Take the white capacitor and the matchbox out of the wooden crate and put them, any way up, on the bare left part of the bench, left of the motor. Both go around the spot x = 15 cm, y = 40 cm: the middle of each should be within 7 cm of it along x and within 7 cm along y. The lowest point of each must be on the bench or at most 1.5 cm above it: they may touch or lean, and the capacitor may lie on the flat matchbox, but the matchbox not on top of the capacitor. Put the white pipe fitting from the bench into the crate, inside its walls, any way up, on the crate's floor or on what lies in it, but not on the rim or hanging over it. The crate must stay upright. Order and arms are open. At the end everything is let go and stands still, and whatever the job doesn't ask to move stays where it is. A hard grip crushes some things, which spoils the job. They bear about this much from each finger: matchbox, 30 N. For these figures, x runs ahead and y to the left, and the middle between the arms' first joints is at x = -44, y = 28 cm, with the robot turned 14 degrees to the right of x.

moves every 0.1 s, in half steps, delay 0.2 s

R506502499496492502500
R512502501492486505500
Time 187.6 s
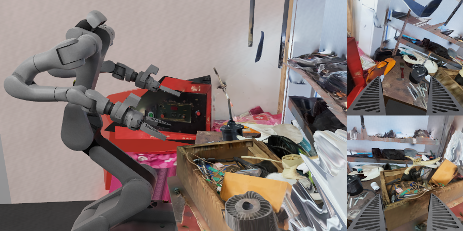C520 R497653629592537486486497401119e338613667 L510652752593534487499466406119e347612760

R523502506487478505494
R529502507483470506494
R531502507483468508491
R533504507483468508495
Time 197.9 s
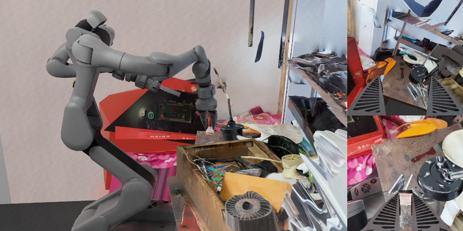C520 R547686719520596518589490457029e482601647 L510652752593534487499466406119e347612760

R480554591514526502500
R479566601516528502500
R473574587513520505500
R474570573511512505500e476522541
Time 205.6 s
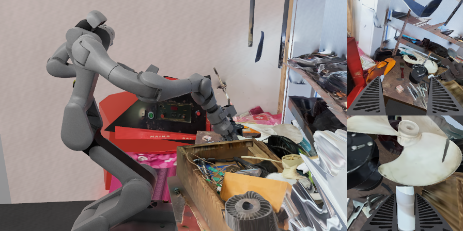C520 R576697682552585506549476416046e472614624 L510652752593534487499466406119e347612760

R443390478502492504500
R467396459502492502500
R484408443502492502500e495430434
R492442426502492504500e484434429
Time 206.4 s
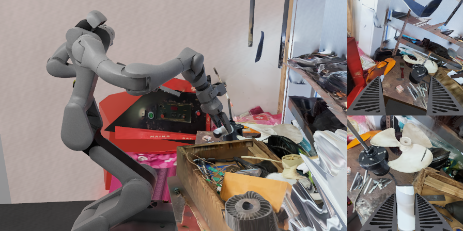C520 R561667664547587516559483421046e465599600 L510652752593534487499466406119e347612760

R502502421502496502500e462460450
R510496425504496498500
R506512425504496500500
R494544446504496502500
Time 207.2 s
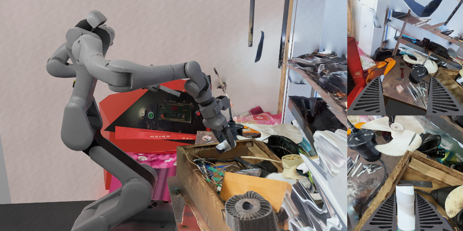C520 R560677643544587522565487425046e453596588 L510652752593534487499466406119e347612760

R492546497
R498524498500498502514
R496512500500498502513
R498504502500500500509
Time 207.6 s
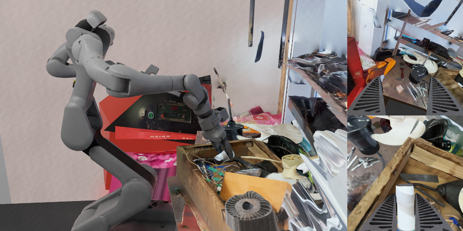C520 R559688641543587523565488425049e451600588 L510652752593534487499466406119e347612760

hold
hold
R496500502
hold
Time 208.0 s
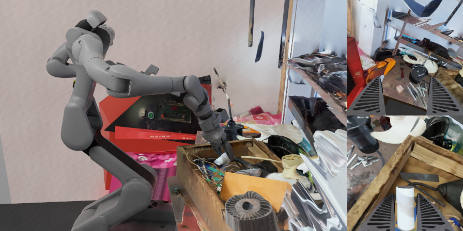C520 R559689641543587523565487425057e451600588 L510652752593534487499466406119e347612760

hold
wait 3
R496484496
R491468493
R481454476496506504500
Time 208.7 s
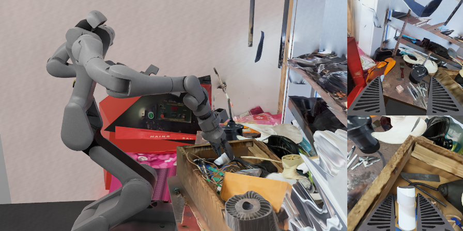C520 R558688642542588523565488425057e451599587 L510652752593534487499466406119e347612760

R468448465495512511500
R461456458488522519514
R459466456485528526514
R465478470485524526516
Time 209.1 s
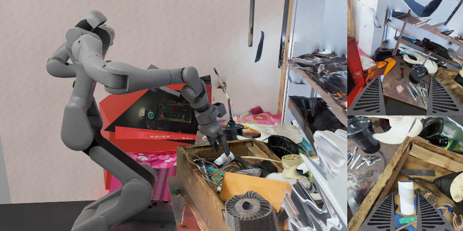C520 R553681637539590518561490421059e451596587 L510652752593534487499466406119e347612760

R471486475486520522510
R474488481490518517513e538454518
R486478477489518513509
R495468474489520513513
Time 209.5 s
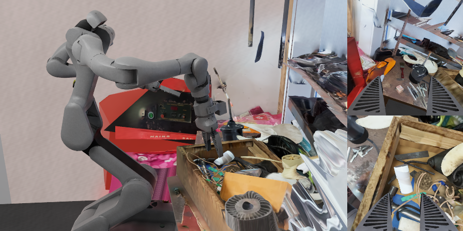C520 R543680630521598503547493412080e461591592 L510652752593534487499466406119e347612760

R485476475488522517509
R485470471488522515515
R481472470486522518511
R472474465486524520511
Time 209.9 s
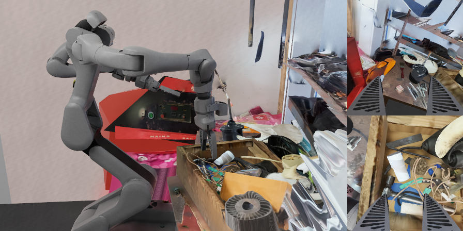C520 R538677625508599493534491406095e467582596 L510652752593534487499466406119e347612760

R472468463486524518506
R480472468489516511500e516444520
R489478477493510507500e512448515
R505480493
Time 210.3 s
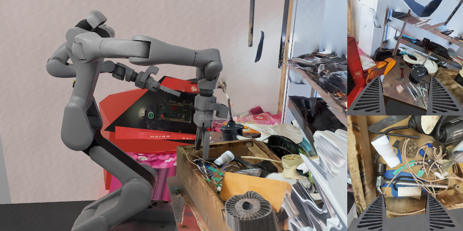C520 R529676617491598485520487403104e471574601 L510652752593534487499466406119e347612760

R512486501
R506494501
R504498502
R504498500
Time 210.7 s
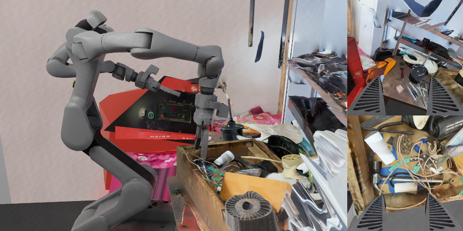C520 R529673616490598484518486403104e472569602 L510652752593534487499466406119e347612760

hold
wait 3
R498514496
R495530494498498502500
R489556493
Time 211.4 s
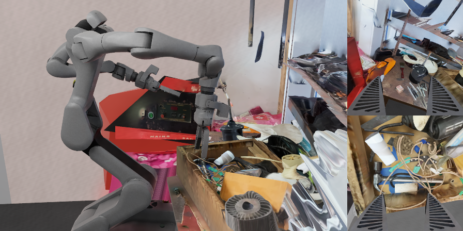C520 R530674616491598483518485403104e473570602 L510652752593534487499466406119e347612760

R483574490501498506500
R481578490e502528502
R479574490e500516500
R496546498
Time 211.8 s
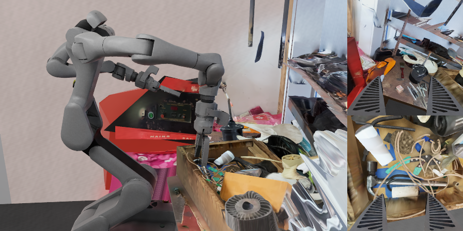C520 R529684614489598483519485403104e473575603 L510652752593534487499466406119e347612760

R496532500
R492522501
R494514501
R496508502e502482502
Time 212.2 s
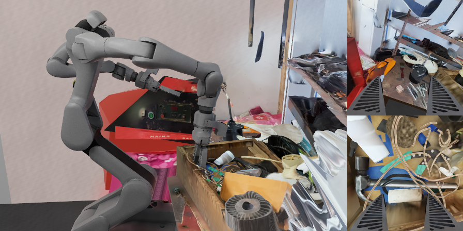C520 R527693613488598483520485403104e473577603 L510652752593534487499466406119e347612760

R496506502e502476502
R505496506500498498495
R503498506502500498495
R500500504502500500492
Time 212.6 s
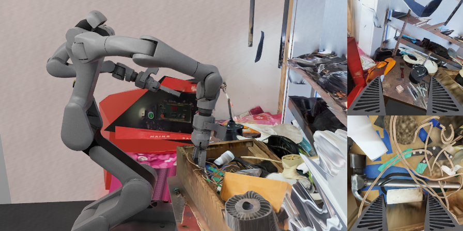C520 R526694613488598483520485403103e473576603 L510652752593534487499466406119e347612760

R500500500500502500492
R498500500500500500492
R496502502500500502492
R498502502500500500492
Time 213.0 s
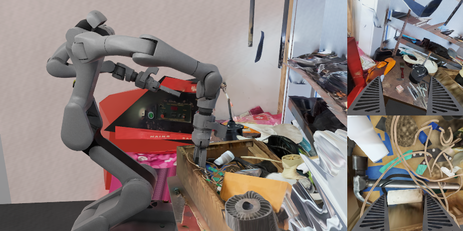C520 R527694613489598483519485403092e473575603 L510652752593534487499466406119e347612760

R498502500500500500495
R498502500502500500495
R498502500502500500506
hold
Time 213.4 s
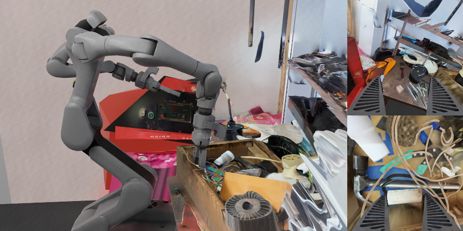C520 R527694613489598483520485403091e473575603 L510652752593534487499466406119e347612760

hold
hold
R500484504
R505466508
R518426520
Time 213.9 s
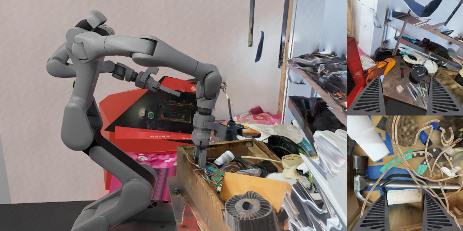C520 R527693614489598484520486403091e474574604 L510652752593534487499466406119e347612760

R530398533
R536400558502494496500e518426536
R534416577505490491500e509424531
R532436615508486485500
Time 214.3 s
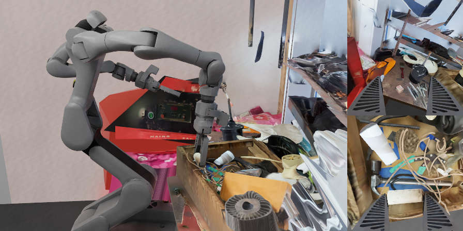C520 R530678620488598484520487403091e475566607 L510652752593534487499466406119e347612760

R524454634510484483500
R519474641510480483500
R517482643512480483500
R516498645512480485500
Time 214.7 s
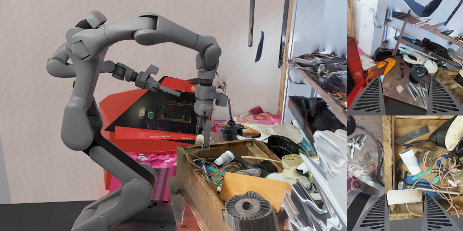C520 R534669646500600491530491405091e476555611 L510652752593534487499466406119e347612760

R515510643512480485500
R513528641514480484500
R509540638514480484500e520542522
R507548638514480484500e523556526
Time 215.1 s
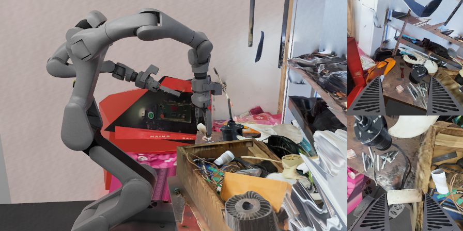C520 R538669675512599501542496409091e479555617 L510652752593534487499466406119e347612760

R504556634512480485500
R505558636512480485500
R507558640514478484500
R509558642514478484500e520582552
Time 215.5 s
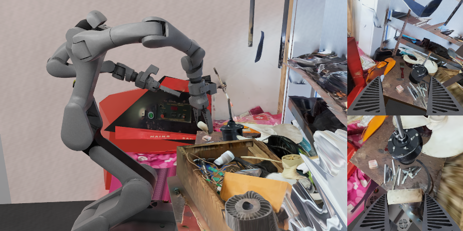C520 R540677698522597511553498415091e482563622 L510652752593534487499466406119e347612760

R513556641515480486500e514590559
R516562633513482489500
R523560636515480486500
R530558632514480484500
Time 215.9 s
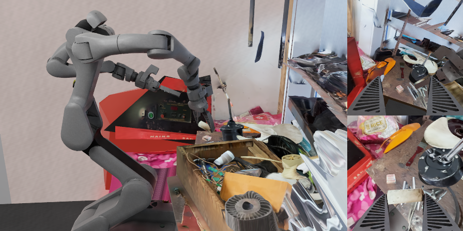C520 R543686725530592524564498424091e486577633 L510652752593534487499466406119e347612760

R533562623513482487500e487588582
R528562596509486491500e480584577
R516566571506490495500
R508552537
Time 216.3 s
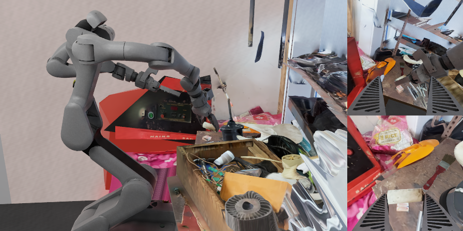C520 R551696749536586536574497433091e485591648 L510652752593534487499466406119e347612760

R500538522
R499520508502500500515
R498508504500500500515
R502502500500500500511
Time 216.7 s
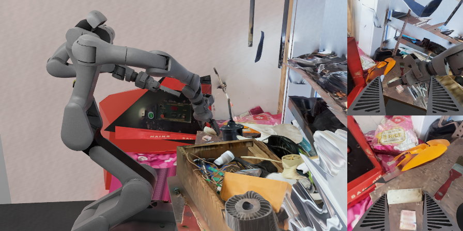C520 R553706757536585539576498435095e482600656 L510652752593534487499466406119e347612760

hold
hold
hold
hold
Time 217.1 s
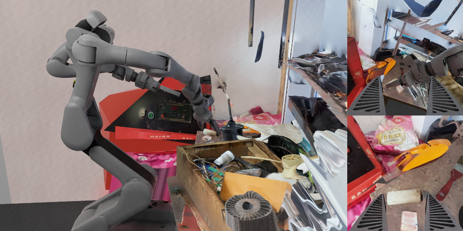C520 R553706757536585539576498435104e482599656 L510652752593534487499466406119e347612760

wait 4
R498488496
R495474494
R490438485
R484412478
R478398466
R474394461e510452425
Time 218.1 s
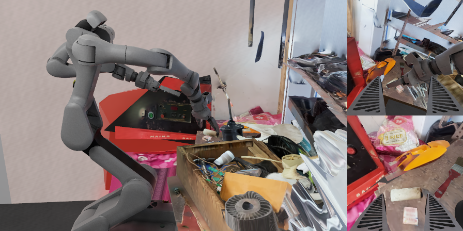C520 R550699755536585539576498435104e484596651 L510652752593534487499466406119e347612760

R478410462e505466435
R480434462
R486454477
R495464488
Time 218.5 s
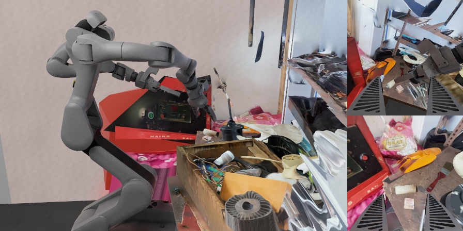C520 R543681748536585539576498435104e486586639 L510652752593534487499466406119e347612760

R497482494
R502488498
R502494500
R500494500
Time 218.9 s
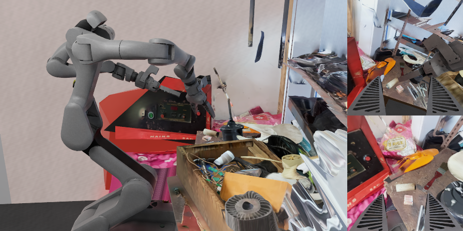C520 R543677746536585539576498435104e486584636 L510652752593534487499466406119e347612760

R500494502
R500494502
R502494502
hold
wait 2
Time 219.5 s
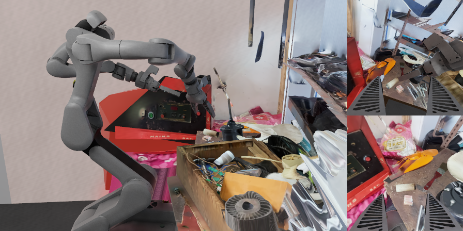C520 R543676746536585539576498435104e486583635 L510652752593534487499466406119e347612760

hold
hold
hold
hold
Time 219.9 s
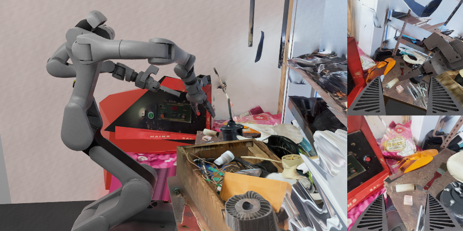C520 R543676746536585539576498435104e486583635 L510652752593534487499466406119e347612760

hold
hold
hold
hold
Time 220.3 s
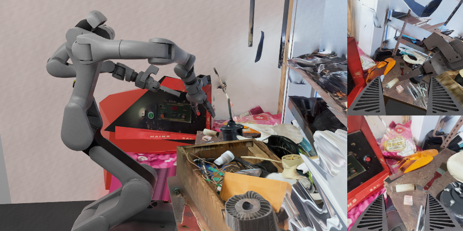C520 R543676746536585539576498435104e486583636 L510652752593534487499466406119e347612760

hold
hold
hold
